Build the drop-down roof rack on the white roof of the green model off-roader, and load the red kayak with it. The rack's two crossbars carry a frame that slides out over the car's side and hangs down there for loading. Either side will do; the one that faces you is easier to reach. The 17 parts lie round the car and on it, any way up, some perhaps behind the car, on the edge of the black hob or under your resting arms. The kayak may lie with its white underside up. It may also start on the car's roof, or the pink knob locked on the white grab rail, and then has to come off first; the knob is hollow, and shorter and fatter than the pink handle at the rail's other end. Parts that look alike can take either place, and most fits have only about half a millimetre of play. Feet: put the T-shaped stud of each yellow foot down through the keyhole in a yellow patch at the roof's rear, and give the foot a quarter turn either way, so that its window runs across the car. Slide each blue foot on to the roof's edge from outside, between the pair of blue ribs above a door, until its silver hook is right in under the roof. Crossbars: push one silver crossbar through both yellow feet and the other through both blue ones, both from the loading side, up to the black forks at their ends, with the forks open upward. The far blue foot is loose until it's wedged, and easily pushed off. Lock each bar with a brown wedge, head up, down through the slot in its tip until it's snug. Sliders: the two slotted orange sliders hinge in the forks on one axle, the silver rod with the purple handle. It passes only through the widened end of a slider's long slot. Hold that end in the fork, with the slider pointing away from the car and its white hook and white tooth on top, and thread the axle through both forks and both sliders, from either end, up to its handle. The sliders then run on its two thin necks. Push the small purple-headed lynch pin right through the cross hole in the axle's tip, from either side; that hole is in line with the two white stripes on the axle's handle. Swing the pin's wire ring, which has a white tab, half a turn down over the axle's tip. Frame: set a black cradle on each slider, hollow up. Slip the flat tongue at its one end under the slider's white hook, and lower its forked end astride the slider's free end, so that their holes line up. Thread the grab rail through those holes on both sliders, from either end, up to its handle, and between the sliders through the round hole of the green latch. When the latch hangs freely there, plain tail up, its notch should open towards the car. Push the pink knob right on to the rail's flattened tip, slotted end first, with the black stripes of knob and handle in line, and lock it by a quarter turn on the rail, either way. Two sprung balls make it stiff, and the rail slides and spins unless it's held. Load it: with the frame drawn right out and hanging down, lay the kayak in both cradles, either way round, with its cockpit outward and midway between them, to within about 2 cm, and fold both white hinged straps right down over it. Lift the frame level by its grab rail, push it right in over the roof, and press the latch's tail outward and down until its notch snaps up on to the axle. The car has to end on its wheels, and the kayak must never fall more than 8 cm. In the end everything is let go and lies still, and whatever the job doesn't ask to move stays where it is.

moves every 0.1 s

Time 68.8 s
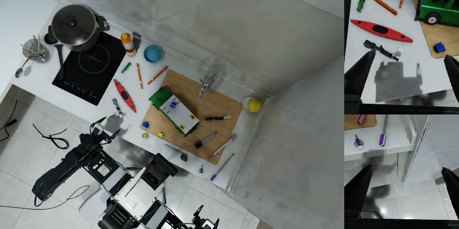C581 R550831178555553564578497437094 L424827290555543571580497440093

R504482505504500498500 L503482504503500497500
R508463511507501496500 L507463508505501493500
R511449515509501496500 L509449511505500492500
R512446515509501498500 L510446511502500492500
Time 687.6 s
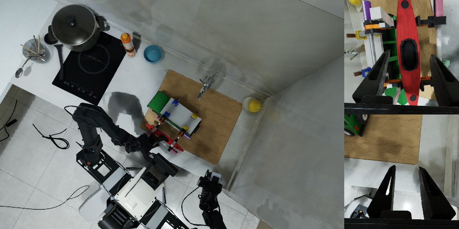C581 R550817228525570567593501464030 L489824266573567513446569452053

L496460514500514505460
L496468514500514505460
L496476514501513507462
L496480513501513508481
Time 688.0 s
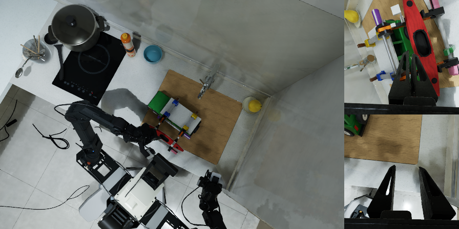C581 R550817228525570567593501464030 L487814270567574498430562466001

L496483512501514508500
L496485512501514508500
L497489511501514509500
L497492511501515509500
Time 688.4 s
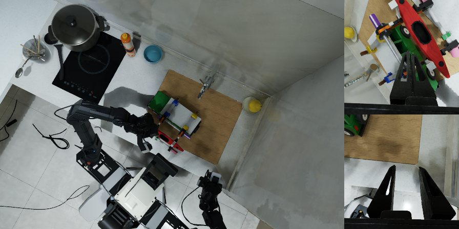C581 R550817228525570567593501464030 L485808274558581487419555482000

L497495510502515509500
L497497510502514510500
L498499509501514510500
L498501510501515510500
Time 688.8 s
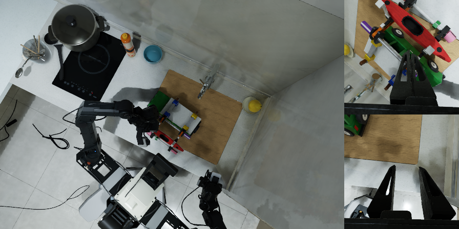C581 R550817228525570567593501464030 L482806278541588476410543506000

L498505510501515510500
L498507509501514510500
L498510509501514511500
L498512508501514510500
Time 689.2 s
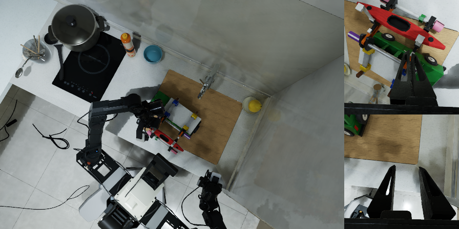C581 R550817228525570567593501464030 L480808282524593472409531527000

L501510505501509507500
L501510502500505505500
L500509502500504503500
L499509502500503503500
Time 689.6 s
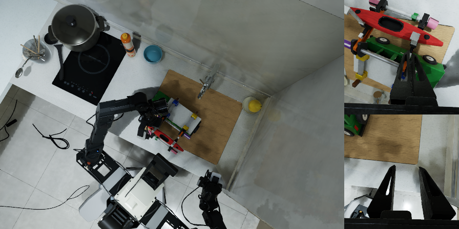C581 R550817228525570567593501464030 L480811283516594471410526534000

L499508501500503502500
L499508501500503502500
L498508501500503502500
L499505501
